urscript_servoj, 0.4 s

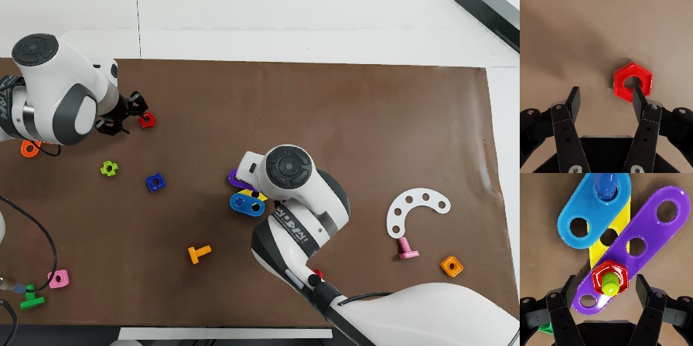R joints 16 25 19 -104 -9 128 -71, 527 -36 45, -1 1 -100, 93 38 -1, 74. L joints 3 37 -13 -83 9 119 -52, 715 365 40, 0 0 -100, 68 -74 0, 59. Camera 459 14 760, 15 -2 -99, 0 -100 2
servoj([0.2876, 0.4367, 0.3365, -1.8120, -0.1591, 2.2309, -1.2412]) # right
rq_move(40) # right
servoj([0.0454, 0.6481, -0.2305, -1.4453, 0.1581, 2.0761, -0.9038]) # left
rq_move(82) # left

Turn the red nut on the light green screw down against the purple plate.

servoj([0.1485, 0.4711, 0.4902, -1.8168, -0.2684, 2.2383, -2.1830]) # right
